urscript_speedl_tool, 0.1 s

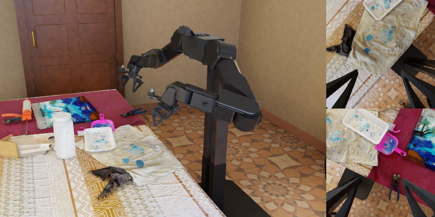R -201 590 1953, -31 90 -31, -72 -1 70, 99. L -10 592 1467, -35 92 19, 47 0 88, 99. Base. Camera 805, 0 34 94, 100 0 0

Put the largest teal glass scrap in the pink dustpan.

speedl(in_tool([0.000, 0.000, 0.000, 0.00, 0.00, 0.00]), a=5) # right
rq_move(2) # right
speedl(in_tool([0.000, 0.000, 0.000, 0.00, 0.00, 0.00]), a=5) # left
rq_move(3) # left
set_base([0.050, 0.001, 0.00])
